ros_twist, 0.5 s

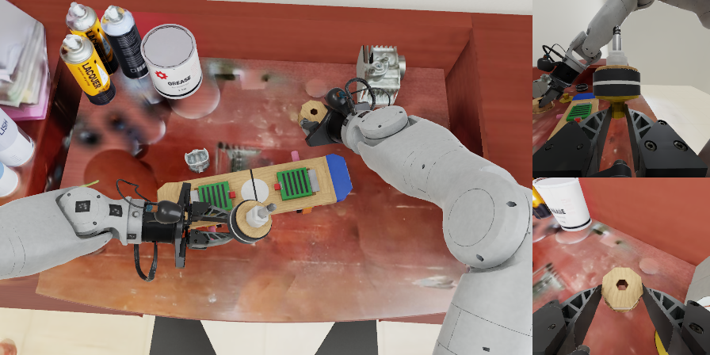R 626 -84 58, 56 45 -69, 61 -79 -2, 56. L 341 51 147, 5 -98 -21, -100 -6 1, 22. Camera 103 -12 972, 38 2 -93, 6 -100 0

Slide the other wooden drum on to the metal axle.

right_twist: {linear: {x: -0.264, y: 0.076, z: 0.303}, angular: {x: 0.56, y: -0.15, z: 0.97}}
right_gripper: {position: 0.015}
left_twist: {linear: {x: 0.000, y: 0.000, z: 0.000}, angular: {x: 0.00, y: 0.00, z: 0.00}}
left_gripper: {position: 0.000}
